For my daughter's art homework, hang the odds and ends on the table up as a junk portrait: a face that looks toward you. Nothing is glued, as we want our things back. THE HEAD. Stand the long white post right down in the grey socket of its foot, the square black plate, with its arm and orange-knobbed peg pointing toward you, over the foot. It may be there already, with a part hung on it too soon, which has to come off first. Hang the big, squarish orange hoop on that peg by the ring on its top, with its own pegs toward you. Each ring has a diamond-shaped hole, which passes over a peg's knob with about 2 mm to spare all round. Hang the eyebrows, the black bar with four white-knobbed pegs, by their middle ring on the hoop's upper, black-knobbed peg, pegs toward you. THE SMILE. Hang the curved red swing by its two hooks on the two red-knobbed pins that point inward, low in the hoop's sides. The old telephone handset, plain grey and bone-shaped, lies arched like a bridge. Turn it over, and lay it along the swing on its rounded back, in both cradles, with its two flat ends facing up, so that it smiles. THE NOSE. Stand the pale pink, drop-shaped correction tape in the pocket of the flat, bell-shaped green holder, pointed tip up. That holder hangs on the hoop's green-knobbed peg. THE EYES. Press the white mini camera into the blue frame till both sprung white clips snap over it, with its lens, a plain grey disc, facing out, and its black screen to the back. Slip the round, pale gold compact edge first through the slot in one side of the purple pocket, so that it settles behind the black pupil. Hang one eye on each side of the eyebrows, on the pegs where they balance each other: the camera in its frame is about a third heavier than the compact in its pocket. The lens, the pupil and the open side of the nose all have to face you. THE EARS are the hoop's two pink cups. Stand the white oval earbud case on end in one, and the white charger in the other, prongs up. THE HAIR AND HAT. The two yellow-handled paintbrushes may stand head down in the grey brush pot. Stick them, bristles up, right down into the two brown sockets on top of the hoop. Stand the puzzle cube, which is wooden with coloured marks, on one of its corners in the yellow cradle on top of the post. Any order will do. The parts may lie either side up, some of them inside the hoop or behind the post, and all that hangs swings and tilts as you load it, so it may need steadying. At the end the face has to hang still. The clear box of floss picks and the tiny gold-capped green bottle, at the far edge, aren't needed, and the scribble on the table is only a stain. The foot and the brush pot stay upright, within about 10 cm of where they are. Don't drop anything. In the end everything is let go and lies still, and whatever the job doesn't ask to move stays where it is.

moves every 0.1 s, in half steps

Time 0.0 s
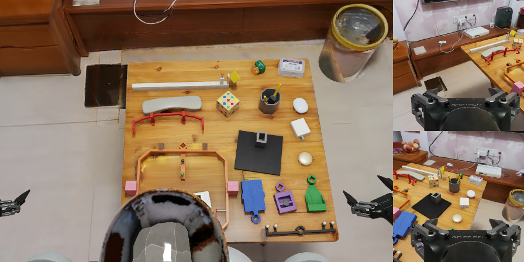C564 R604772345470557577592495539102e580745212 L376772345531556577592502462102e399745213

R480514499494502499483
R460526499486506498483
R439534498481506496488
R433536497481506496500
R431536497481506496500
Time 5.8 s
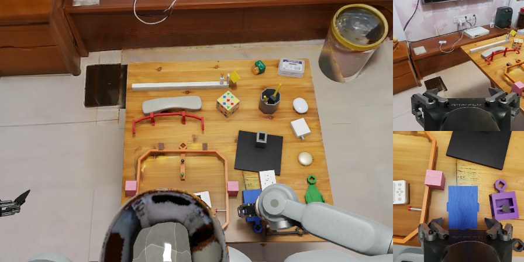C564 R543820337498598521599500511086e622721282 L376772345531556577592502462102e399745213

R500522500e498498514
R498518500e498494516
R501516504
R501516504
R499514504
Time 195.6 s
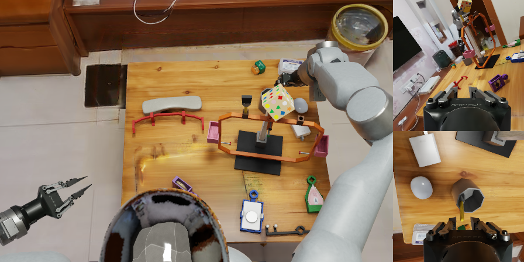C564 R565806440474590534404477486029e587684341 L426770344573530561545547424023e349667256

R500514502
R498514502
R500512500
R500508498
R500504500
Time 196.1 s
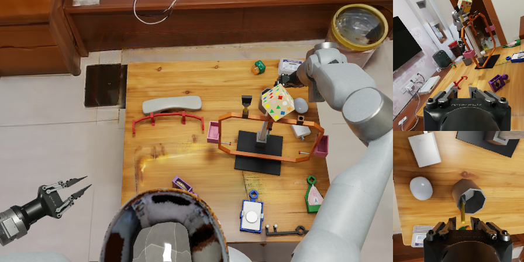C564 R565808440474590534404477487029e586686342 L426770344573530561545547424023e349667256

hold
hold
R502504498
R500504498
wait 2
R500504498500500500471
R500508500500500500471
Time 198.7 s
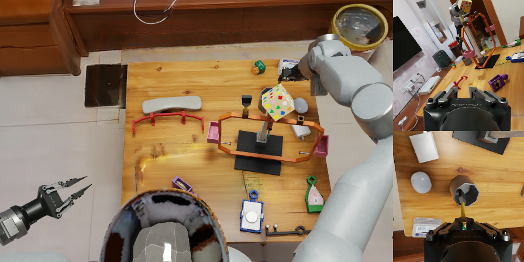C564 R564798440474590534404477486008e589678340 L426770344573530561545547424023e349667256

R504440497
R524446495498510502493
R543452492499520504493e523462479
R562468484497530506493e533468472
R570478477497534506493
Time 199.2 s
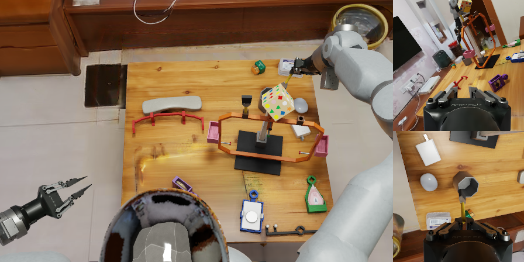C564 R573786439476590537404473503008e595670335 L426770344573530561545547424023e349667256

R548492480499522504493
R543496474497520508493
R550496465496528513493
R549498473499522506493
R538504467499518508493
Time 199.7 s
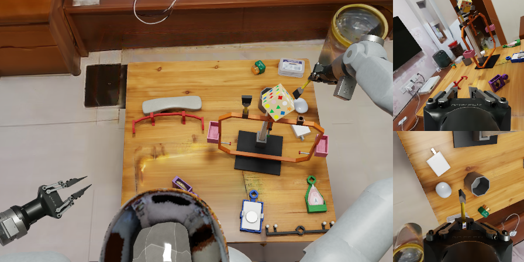C564 R585785433478589540408468522008e603668328 L426770344573530561545547424023e349667256

R536508453496524515493
R545510456496522513493
R534514453496518513493
R531516446496520515493
R536522439496520515493
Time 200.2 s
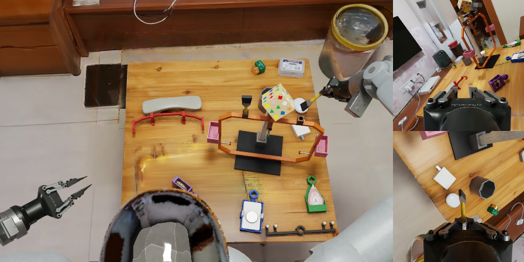C564 R594789420474587541420457541008e613670316 L426770344573530561545547424023e349667256

R530526438496518515493
R524526436494518517493
R522528435492518519493
R514518456495512511493
R510522454495510511493
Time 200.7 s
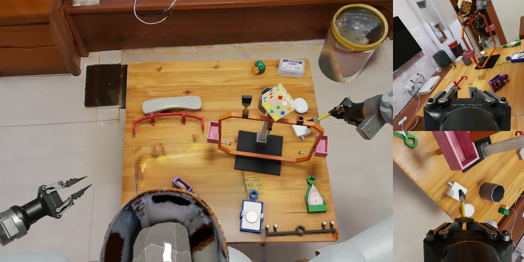C564 R599794407469586542432450554008e620673306 L426770344573530561545547424023e349667256

R509526442494512517493
R519534431490516519493
R512526450493510511493
R506524453493510511493e516520466
R500526441490514517493
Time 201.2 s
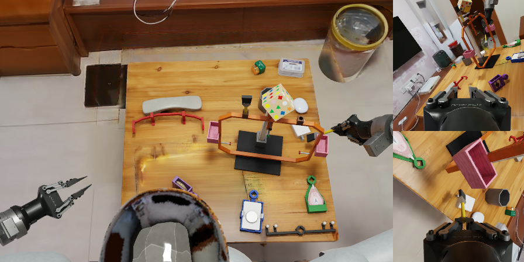C564 R602800394462583540446445564008e625677297 L426770344573530561545547424023e349667256

R509534430486516520493
R505532431486516520493
R505532431484516520493
R502528441486512516493
R501526443484516516493e509518473
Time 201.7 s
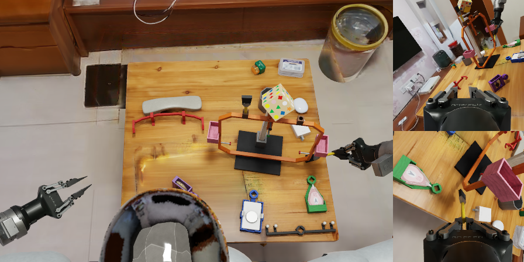C564 R601807379453581536465446577008e627680291 L426770344573530561545547424023e349667256

R496524436481520521493e510520470
R500520454487512512493
R497516458485512512493
R487514449478518519493
R486522437472520520493
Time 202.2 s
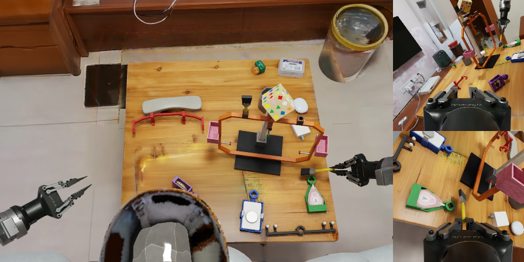C564 R598811366445578530487456589008e628683287 L426770344573530561545547424023e349667256

R482520442472520520493
R475514449474518519493e504516487
R469514452474518519493e504518485
R463510461474520519493
R457512461472520520493
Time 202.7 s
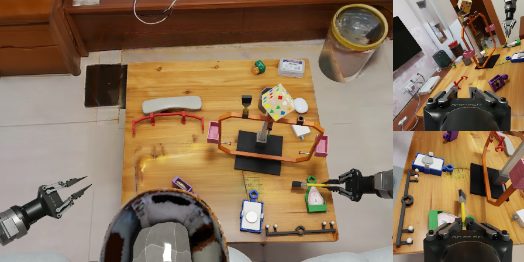C564 R591814355436573523511478597008e629686286 L426770344573530561545547424023e349667256

R446512469475520521493
R440516472475518521493
R433520483481514523493e496532515
R431522493487512522493e494542513
R441522498490512519493
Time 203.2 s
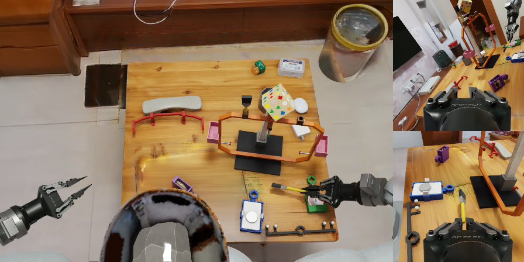C564 R575817352425562523528499596008e627692291 L426770344573530561545547424023e349667256

R454524502496508513493
R469526506499504508493
R476524505499502508493
R482520504499502506493e496534499
R486518502e498530488
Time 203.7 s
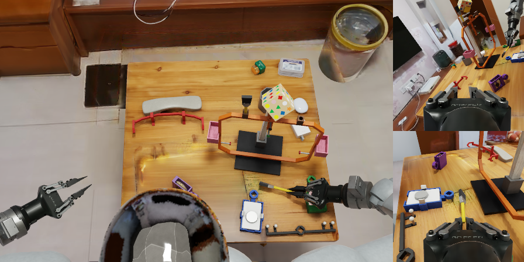C564 R567822354421557524531502595008e625699296 L426770344573530561545547424023e349667256

R494508503
R502510500
R502512500
R502514498e499520492
R502512500e500522488
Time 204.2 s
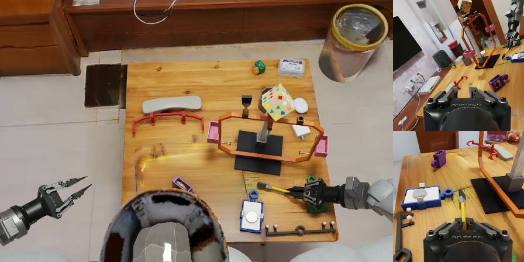C564 R566825354421556525531502595008e624703295 L426770344573530561545547424023e349667256

R504512499
R506512497
R502508498
R502504500
R502504498e501510490
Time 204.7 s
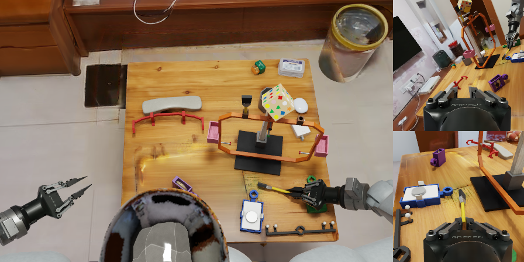C564 R566826354421556525532502595008e624704294 L426770344573530561545547424023e349667256

R502504498e501508490
R505502495
R505502495
R505502495
R503502496
R503502496
R503502496
R503502496
R503502496
R501502496
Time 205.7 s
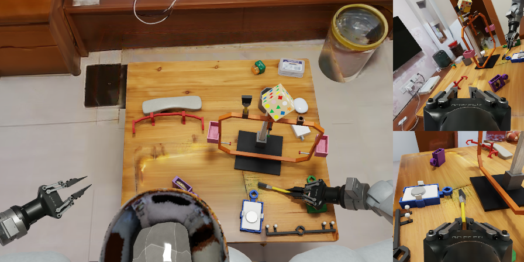C564 R566826355421556525532502595008e624705293 L426770344573530561545547424023e349667256

hold
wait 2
R502502498500500502517
R504500497500500502517
R502498502500500500513
R499494508
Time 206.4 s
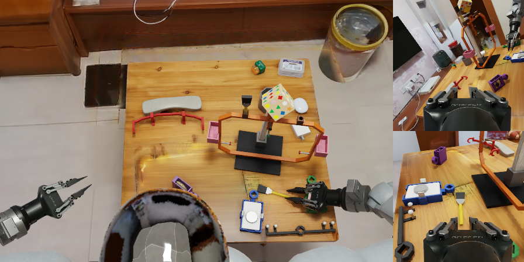C564 R567827353421557524531503595022e624705293 L426770344573530561545547424023e349667256

R497492510
R497492508
R497494508
R497494508
R497494508
R497494508
R497494508
R497494508
R497494508
R499496506
R499498504
hold
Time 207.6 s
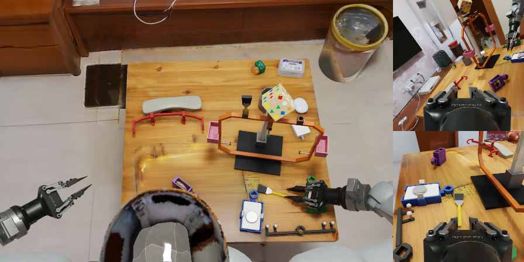C564 R567827354421556525532503595022e625705292 L426770344573530561545547424023e349667256

hold
R512490496502500502507
R527480492500500500507
R543474488497502494505
R541470493499502492500
R512478496495500480500e518468451
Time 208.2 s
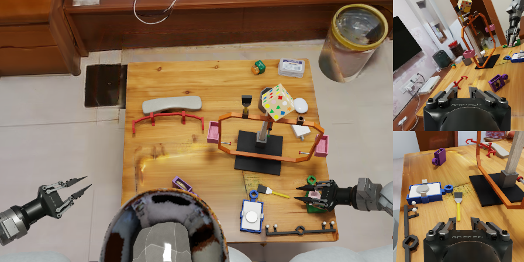C564 R574822352425561524532503595029e627700287 L426770344573530561545547424023e349667256

R486488502490500471500e516468454
R465478513492500471500
R465480509492498469500
R467480510492498469500
R467482508492498469500
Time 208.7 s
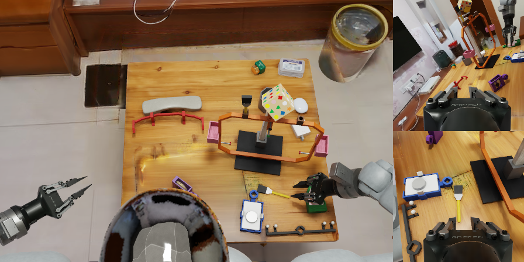C564 R570821353448584516533502594029e629694282 L426770344573530561545547424023e349667256

R467482508492498469500
R467484506492498469500
R465484509492496469500
R465486509492496469500
R475490507496496482500
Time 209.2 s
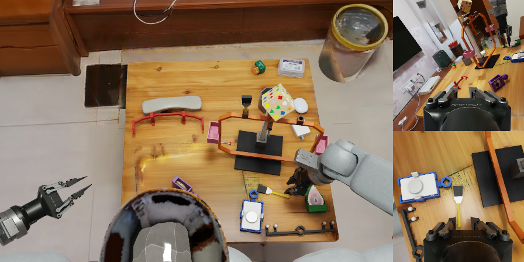C564 R565818355474596509533500594029e627694289 L426770344573530561545547424023e349667256

R478490505496496486500
R490496503493500479500
R476492505493498481500
R484494504497498490500
R492496503499498490500
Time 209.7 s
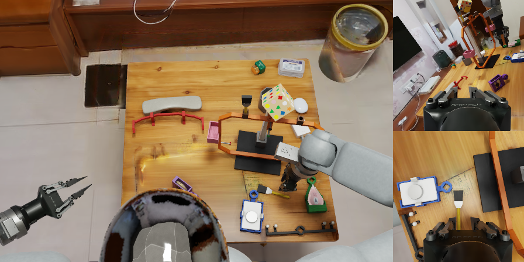C564 R561817356487599504533501594029e623692301 L426770344573530561545547424023e349667256

R494498499496500484500
R497492506495496480500
R501494506496496482500
R502498502496496486500
R504498503499498492500e468468536
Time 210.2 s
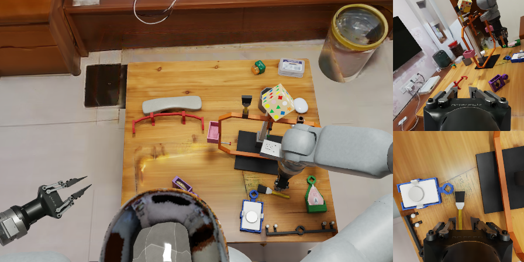C564 R559816356498600500532500595029e612676320 L426770344573530561545547424023e349667256

R504500501e484484516
R504500501
hold
hold
hold
R499518496500498500489
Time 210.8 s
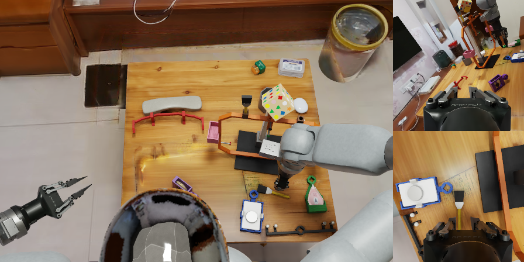C564 R559816356499600501532500595028e609674322 L426770344573530561545547424023e349667256

R499536490500496500489
R500546486498498498492
R500542488e468502534
R499534494e464492537
R508516497
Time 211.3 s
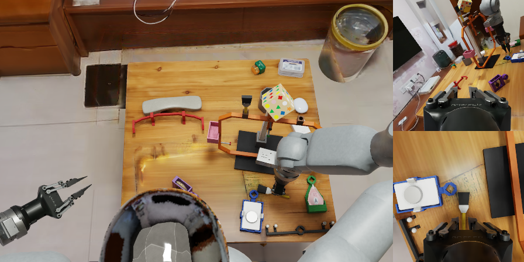C564 R559825354500600500531500595019e604676328 L426770344573530561545547424023e349667256

R506514501
R502516500e473490524
R502518498e464486531
R506512501
R504512503
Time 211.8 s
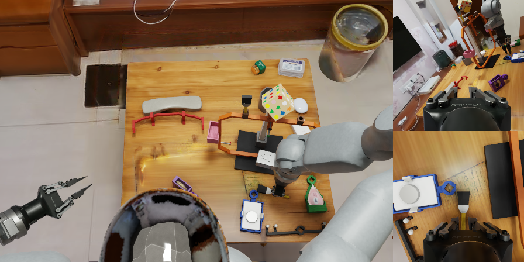C564 R559828354500600500531500595019e599675333 L426770344573530561545547424023e349667256

R502514500
R501514496e471492522
R500512498e463486525
R502508498
R500508498
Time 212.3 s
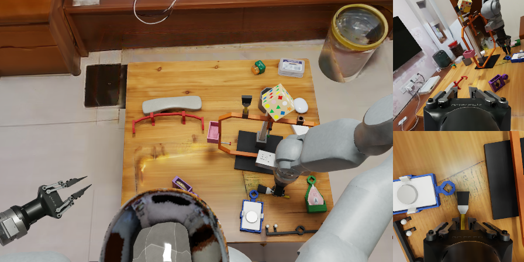C564 R559830354500600500531500595017e595674336 L426770344573530561545547424023e349667256

R502506498
R501504496
R501504496
R501504496
R502504498
R502504498
R501504496
R499504496
R500504498
R502504498
R501504496
R501504496500498500482
R501504496500498500482
R499504496500500500491
R499504496500500500493
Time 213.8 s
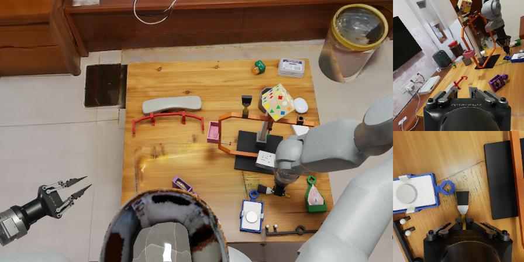C564 R559830355500600500530500595007e595674336 L426770344573530561545547424023e349667256

R499504496500500500493
R499504494500500500493
R499504494
R499504494
R499504494
R499504494
R499504494
R499504494
R499504494
R499504496
R499504496
R499504494
R501504494
R501504496
R499504496
R499482494
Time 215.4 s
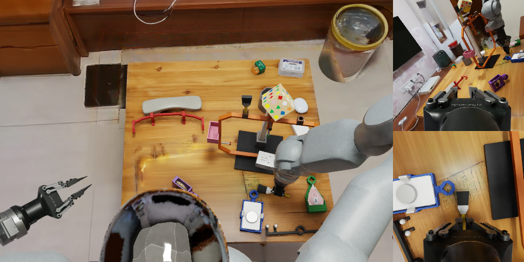C564 R559830355500600501530499595007e595674336 L426770344573530561545547424023e349667256

R499460494
R483440480501504506493
R467432464504510514493e524442465
R457444451504510516493e524452465
R457456451504508516493
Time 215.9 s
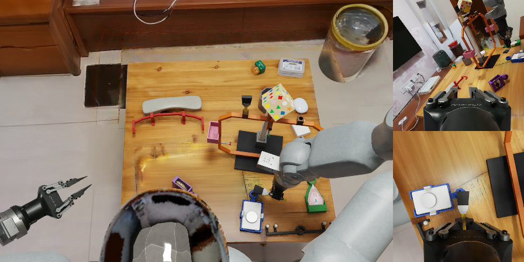C564 R553816348492600504536499593007e600663329 L426770344573530561545547424023e349667256

R453464446502510518493
R467474462502508512493
R463474466502504512493e508482485
R455468466502504516493e511482478
R450464456502504518493
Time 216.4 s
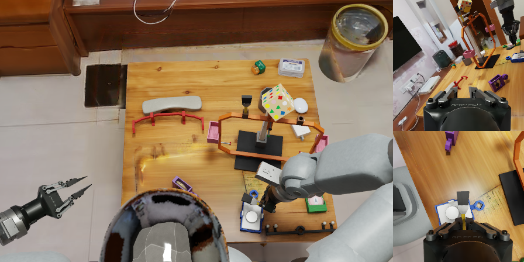C564 R542809338479598507541502591007e606660321 L426770344573530561545547424023e349667256

R466474468502504512493
R460474471502502514493
R450468472502500518493
R443464465501500520493
R460474475500500514493
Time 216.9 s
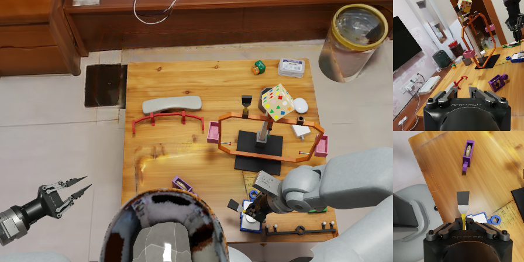C564 R531802331466594509542507591007e611660315 L426770344573530561545547424023e349667256

R457472479500498514493
R445466481501494520493
R437460478501492522493e525514473
R460472487500496514493e521514477
R440462488499492522493
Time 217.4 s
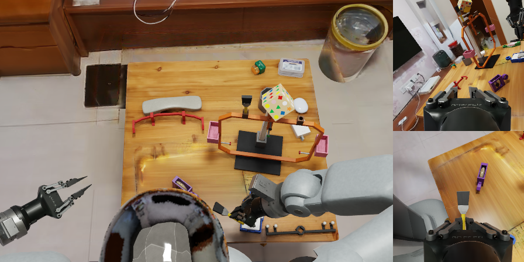C564 R520795327453588507537512592007e615661310 L426770344573530561545547424023e349667256

R415444485496486533493
R410434490497486537493
R413434501497486537493e510524497
R420430508496486535493e508528499
R423422516496486535493
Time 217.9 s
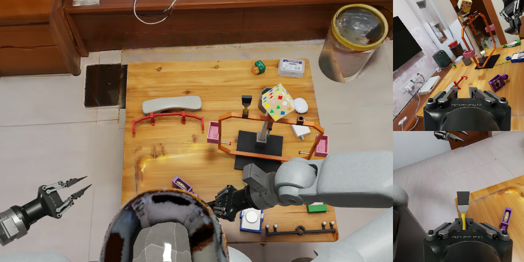C564 R495775324425566495516526595007e616666310 L426770344573530561545547424023e349667256

R432416521497488537493
R439414524497490537493
R447410529497494537493e512534496
R456404532497496539493e515540490
R471398540499504540493
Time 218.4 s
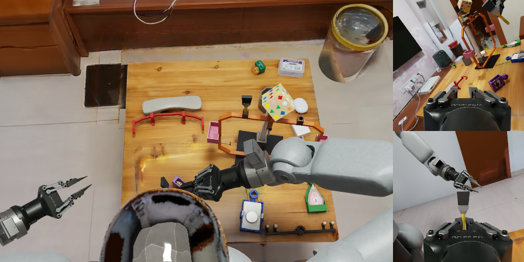C564 R480750330407536487499532595007e618672310 L426770344573530561545547424023e349667256

R483400543501506538493
R502402544501508538493
R516406548501510538494e529540458
R541414551503516536494e536544437
R557418553506520533494
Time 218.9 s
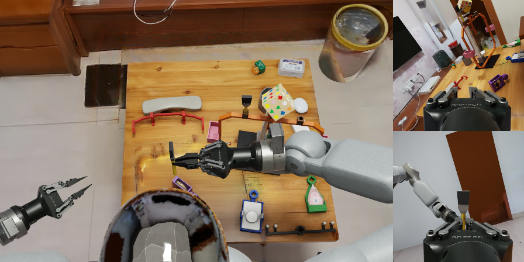C564 R484725341400502497497530595007e623679301 L426770344573530561545547424023e349667256

R564440540505520526493
R564460528507518519494
R563468522507516519494
R542480515502512512494
R548490510503512508494e513520444
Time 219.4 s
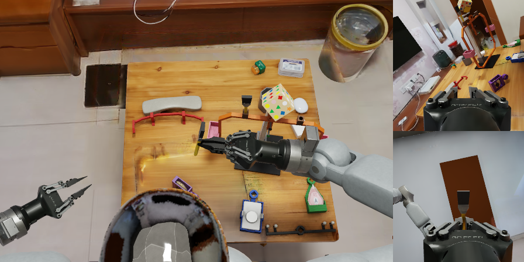C564 R498715347402485510506525597007e629683286 L426770344573530561545547424023e349667256

R561486506506516511494
R574488509506520511494
R551492505505512507494
R551498501505512505493
R564502500505516505493
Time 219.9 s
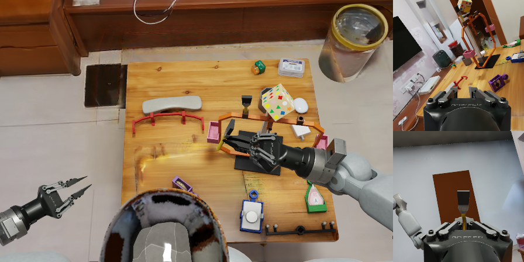C564 R513712348405477522517521596007e631686271 L426770344573530561545547424023e349667256

R577504500507520507493
R552504499504514503493
R552510499502514502493
R564510498506516501493
R575516500506520499493
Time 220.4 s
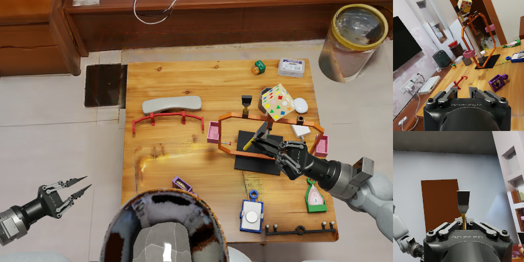C564 R527713348409472532528517594007e631687257 L426770344573530561545547424023e349667256

R552512499504514499493
R551516503503514496493e496490468
R562522508503518494493e493488465
R574528511503520492493
R549518506503512494493
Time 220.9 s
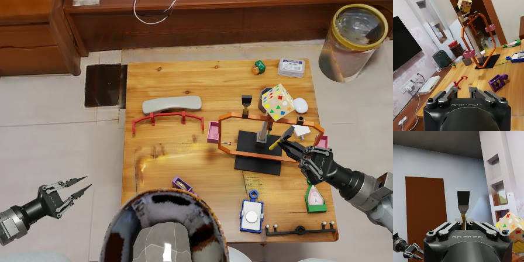C564 R543718350415474545544512589007e629685246 L426770344573530561545547424023e349667256

R545520518503512492493
R551526532502514486493
R562530540500518484493
R542518527501512490493
R531516536500510488493
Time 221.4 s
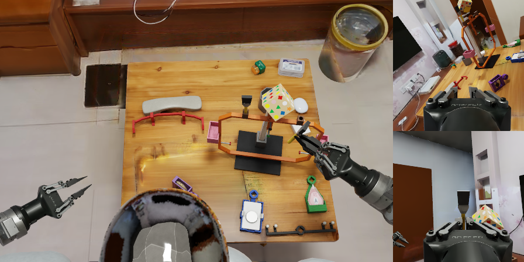C564 R554724357418483555555506583007e628685244 L426770344573530561545547424023e349667256

R531522552500510482493e501512506
R532520558499510480493e504512512
R524512543500508488493
R515508536501504490493
R511512537498502488493
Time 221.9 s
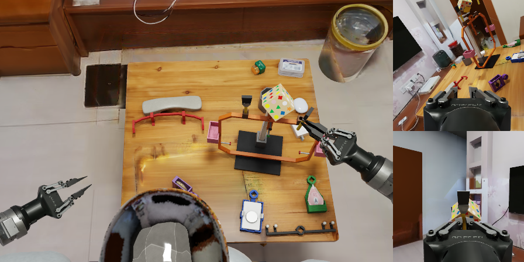C564 R560729369421494560561500580007e629687247 L426770344573530561545547424023e349667256

R511508535499502490493
R510506529499502492493
R507504523499502494493
R507502519501502494493
R504504516
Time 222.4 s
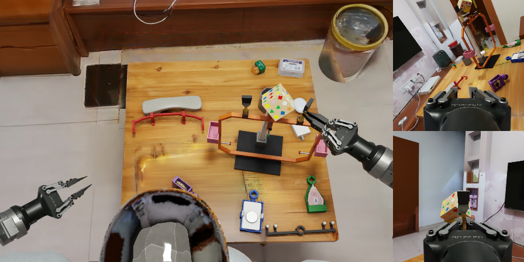C564 R562730374421499562562497579007e630687250 L426770344573530561545547424023e349667256

R504502514499502496493
R504502512
R503500510
R504502512499500496493
R503502510
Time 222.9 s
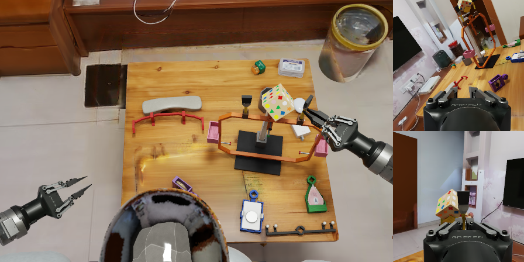C564 R562731377422502563562496578007e630687252 L426770344573530561545547424023e349667256

R503498506
hold
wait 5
R498508500
R498516502
R498514502
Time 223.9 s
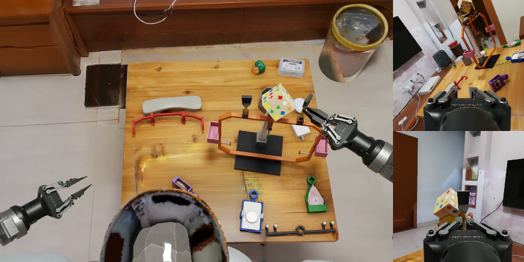C564 R562732378422502562562495578007e630687254 L426770344573530561545547424023e349667256

R500510500
R502514500
R502522500
R502524500
R502516500
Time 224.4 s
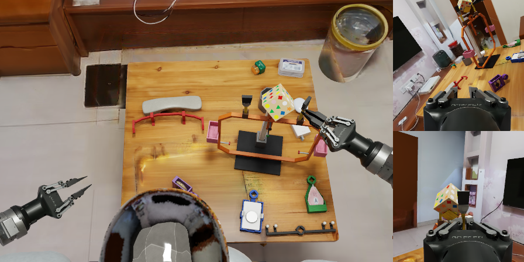C564 R563735378422502562562495578007e631686256 L426770344573530561545547424023e349667256

R502514500
R502512500
R502514500
R502516500
R502518498
